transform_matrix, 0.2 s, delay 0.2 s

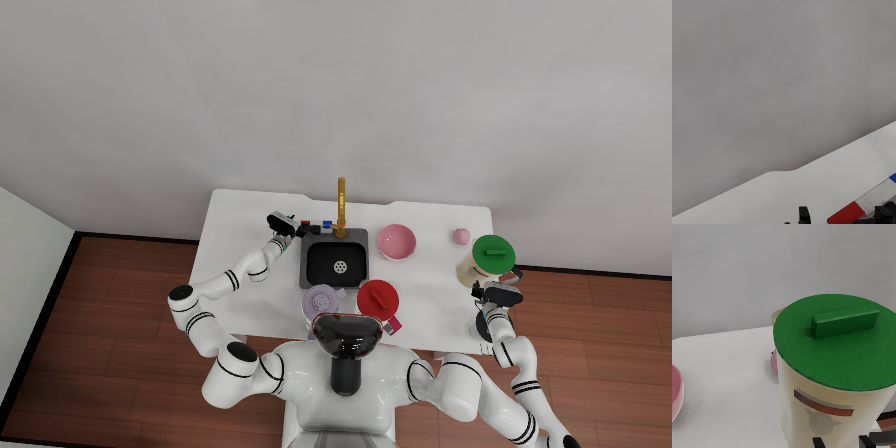R 300 -447 204, 69 -15 -70, -19 -98 3, 30. L 518 181 168, 74 -24 -63, -43 -89 -16, 56. Camera -23 16 1345, 42 2 -91, 5 -100 0
right matrix: 0.695 -0.186 0.694 0.300 -0.113 -0.982 -0.150 -0.447 0.710 0.026 -0.704 0.204; gripper: 0.030
left matrix: 0.520 -0.428 0.739 0.518 -0.388 -0.889 -0.242 0.181 0.761 -0.161 -0.629 0.168; gripper: 0.056

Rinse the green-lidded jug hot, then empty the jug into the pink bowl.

right matrix: 0.573 -0.424 0.701 0.293 -0.277 -0.906 -0.321 -0.496 0.771 -0.011 -0.637 0.204
left matrix: 0.527 -0.421 0.739 0.518 -0.386 -0.893 -0.233 0.184 0.758 -0.162 -0.632 0.167
